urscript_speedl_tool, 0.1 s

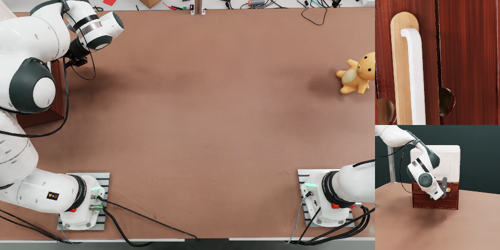R -578 841 569, -86 46 -22, 46 89 8, 57. Camera 1029, -2 95 31, 100 2 0

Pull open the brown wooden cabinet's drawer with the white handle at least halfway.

speedl(in_tool([0.003, 0.013, 0.021, 0.21, 0.04, -0.05]), a=5)
rq_move(91)
